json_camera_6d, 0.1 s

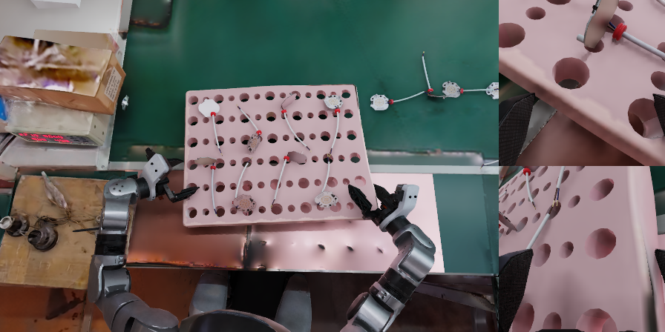R 270 52 787, -42 -67 61, 82 2 57, 82. L -153 22 820, 76 -23 61, 54 75 -39, 82. Camera 861, -3 -26 -97
{"right": {"position": [0.270, 0.052, 0.787], "rotation": [0.395, -0.741, -0.542, 0.819, 0.017, 0.573], "gripper": 0.082}, "left": {"position": [-0.153, 0.022, 0.820], "rotation": [0.362, -0.624, -0.693, 0.542, 0.746, -0.388], "gripper": 0.082}}

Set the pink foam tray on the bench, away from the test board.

{"right": {"position": [0.248, 0.052, 0.777], "rotation": [0.418, -0.739, -0.528, 0.747, -0.050, 0.663], "gripper": 0.082}, "left": {"position": [-0.129, 0.030, 0.806], "rotation": [0.331, -0.595, -0.733, 0.463, 0.779, -0.423], "gripper": 0.082}}
